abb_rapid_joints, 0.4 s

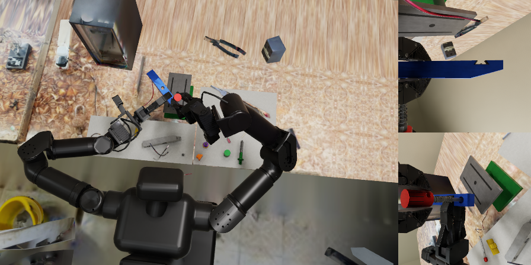R joints -98 -40 51 -108 25 -66 68, 426 -7 320, 53 56 -64, -72 69 1, 29. L joints 88 107 71 -145 146 -33 -1, 476 48 217, 72 -69 -2, -21 -24 95, 26. Camera -20 -146 1445, 28 3 -96, 13 -99 0
T_ROB_R: MoveAbsJ [-97.8,-40.0,51.4,-108.0,25.4,-66.2,68.2], vmax, fine, tool0;
T_ROB_R: g_MoveTo 29.1;
T_ROB_L: MoveAbsJ [88.1,107.5,71.3,-145.1,146.5,-33.3,-0.8], vmax, fine, tool0;
T_ROB_L: g_MoveTo 26.0;

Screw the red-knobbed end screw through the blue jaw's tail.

T_ROB_R: MoveAbsJ [-96.7,-39.9,51.2,-108.6,26.6,-66.0,67.8], vmax, fine, tool0;
T_ROB_R: g_MoveTo 0.0;
T_ROB_L: g_MoveTo 0.0;
